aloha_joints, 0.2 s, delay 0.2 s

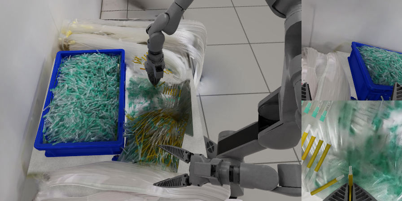R joints 36 -24 -142 -89 37 -16 44, 508 -152 35, 0 0 -100, 89 46 0, 3. L joints 133 1 -43 -159 -56 34 -4, 369 368 253, 94 0 -35, 11 -94 31, 119. Camera 328 649 1068, 14 -55 -83, -97 -25 0
[2.321, 0.021, -0.758, -2.775, -0.975, 0.591, -0.070, 0.99, 0.620, -0.423, -2.483, -1.557, 0.642, -0.284, 0.767, 0.03]

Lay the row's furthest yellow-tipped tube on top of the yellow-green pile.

[2.321, 0.021, -0.758, -2.775, -0.975, 0.591, -0.070, 0.99, 0.713, -0.441, -2.471, -1.633, 0.673, -0.318, 0.804, 0.00]
